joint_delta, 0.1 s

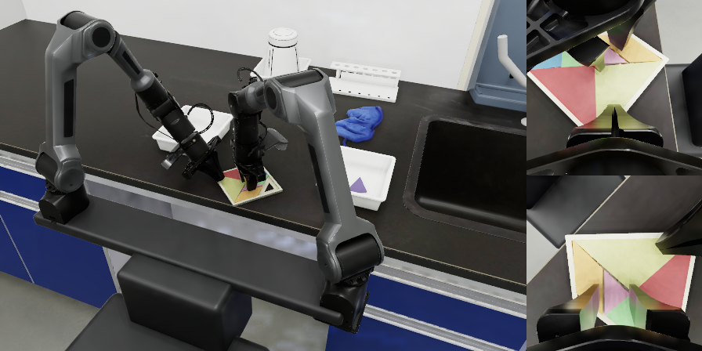R joints 50 125 -85 0 54 91, 272 5 23, 0 -1 -100, 67 74 0, 32. L joints -19 110 -43 -72 33 -44, 263 84 23, 3 -59 -81, -100 0 -4, 0. Camera -515 -365 730, 72 30 -62, 39 -92 0

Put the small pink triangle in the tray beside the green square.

R498497492500507503499 L499503501505491497500
